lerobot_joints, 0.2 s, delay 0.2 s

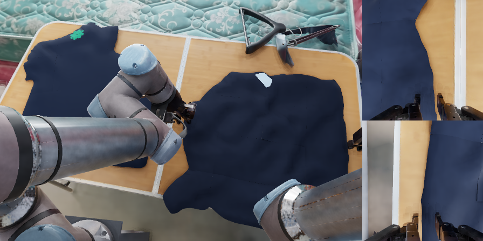R joints 35 -80 132 -127 -79 -51, 352 -456 40, 3 31 -95, 8 95 31, 29. L joints 53 -74 135 -160 -105 -32, 397 59 38, -3 -31 -95, 8 95 -31, 29. Camera 77 -2 782, 39 8 -92, 10 -99 -5
{"right_j1.pos": 35.1, "right_j2.pos": -80.1, "right_j3.pos": 132.1, "right_j4.pos": -127.4, "right_j5.pos": -78.9, "right_j6.pos": -50.7, "right_grip.pos": 33, "left_j1.pos": 53.1, "left_j2.pos": -74.4, "left_j3.pos": 134.7, "left_j4.pos": -159.6, "left_j5.pos": -105.5, "left_j6.pos": -32.5, "left_grip.pos": 33}

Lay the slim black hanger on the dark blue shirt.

{"right_j1.pos": 35.0, "right_j2.pos": -80.4, "right_j3.pos": 132.1, "right_j4.pos": -127.4, "right_j5.pos": -78.8, "right_j6.pos": -50.9, "right_grip.pos": 33, "left_j1.pos": 53.0, "left_j2.pos": -74.4, "left_j3.pos": 134.6, "left_j4.pos": -159.0, "left_j5.pos": -105.4, "left_j6.pos": -32.5, "left_grip.pos": 33}
